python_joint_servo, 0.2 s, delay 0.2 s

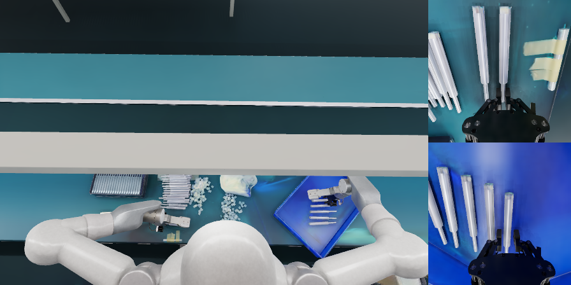R joints -74 110 29 -74 15 -9 49, 337 -545 21, -1 0 -100, 100 5 -1, 20. L joints 79 115 -32 -127 -24 45 -29, 219 272 10, 0 0 -100, -100 9 0, 6. Camera 67 26 1244, 43 0 -90, 1 -100 0
right.servo_j([-1.285, 1.920, 0.503, -1.291, 0.253, -0.160, 0.854])
right.gripper.move(0.020)
left.servo_j([1.372, 2.003, -0.555, -2.221, -0.415, 0.783, -0.502])
left.gripper.move(0.006)

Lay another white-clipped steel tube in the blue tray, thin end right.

right.servo_j([-1.249, 1.894, 0.503, -1.315, 0.232, -0.152, 0.871])
right.gripper.move(0.021)
left.servo_j([1.351, 1.999, -0.551, -2.234, -0.407, 0.789, -0.517])
left.gripper.move(0.000)
